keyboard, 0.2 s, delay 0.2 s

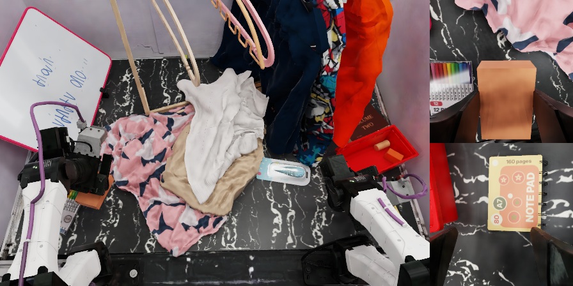R 386 894 341, 74 62 26, 21 15 -97, 87. L -322 838 380, 11 86 49, 97 1 -25, 60. Camera 957, -1 86 51, 100 1 0

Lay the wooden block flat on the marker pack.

R> d1 L> f1 s1 x13
